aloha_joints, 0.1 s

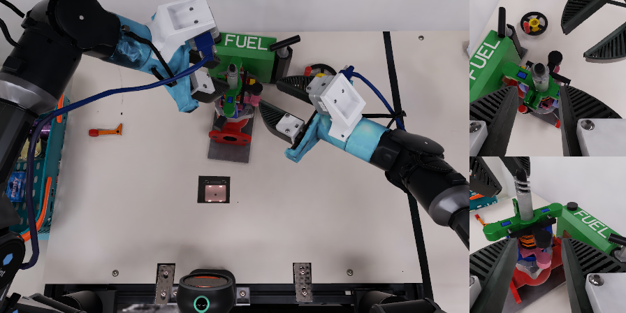R joints 5 86 -42 -75 -45 52, 368 -81 191, 58 75 -32, 79 -61 0, 41. L joints -19 106 -101 -35 68 62, 392 20 224, 19 -62 -76, -95 -30 1, 39. Camera 106 -15 709, 28 1 -96, 0 -100 -1
[-0.339, 1.855, -1.771, -0.610, 1.182, 1.074, 0.42, 0.088, 1.501, -0.728, -1.314, -0.786, 0.906, 0.43]

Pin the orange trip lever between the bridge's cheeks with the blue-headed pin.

[-0.270, 1.803, -1.710, -0.596, 1.193, 1.157, 0.56, 0.042, 1.364, -0.618, -1.286, -0.698, 0.961, 0.56]
